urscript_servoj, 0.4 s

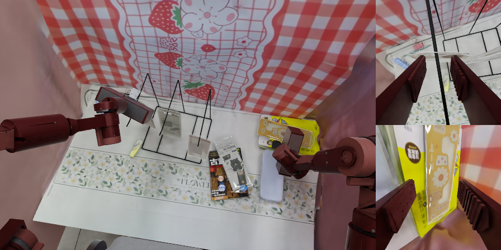R joints 37 93 -72 -106 42 33 57, 551 -362 82, 64 -6 -76, 76 -7 65, 47. L joints 122 -86 -113 -106 -109 24 -56, 531 205 272, 50 0 -87, -29 -94 -16, 29. Camera 85 -44 1146, 41 6 -91, 14 -99 0
servoj([0.6395, 1.6230, -1.2580, -1.8488, 0.7361, 0.5773, 0.9878]) # right
rq_move(124) # right
servoj([2.1353, -1.5006, -1.9800, -1.8476, -1.8999, 0.4265, -0.9734]) # left
rq_move(175) # left

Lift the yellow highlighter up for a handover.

rq_move(123) # right
servoj([2.1678, -1.4955, -1.9953, -1.7995, -1.9165, 0.4503, -0.9422]) # left
rq_move(177) # left
